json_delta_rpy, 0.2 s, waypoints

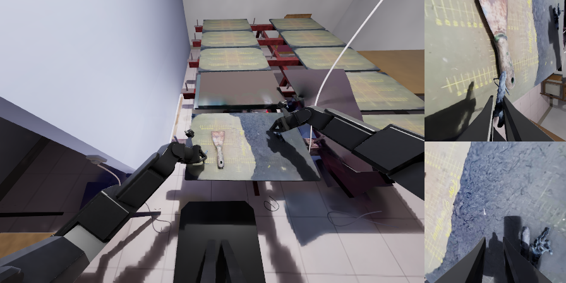R 591 -295 64, 21 42 -88, 43 -85 -30, 23. L 435 67 70, 18 -62 -76, -15 -79 60, 11. Base. Camera 217 23 573, 52 1 -86, -1 -100 -2

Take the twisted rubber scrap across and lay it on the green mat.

{"right": {"position": {"x": 5.3, "y": -13.3, "z": 0.7}, "rotation": {"roll": -4.6, "pitch": -0.9, "yaw": 0.1}, "grip": 0.24}, "left": {"position": {"x": -3.5, "y": 5.8, "z": -4.0}, "rotation": {"roll": 1.1, "pitch": 0.1, "yaw": -0.4}, "grip": 0.05}, "base": {"forward": -0.1, "left": -0.3, "turn_left": 0.0}}
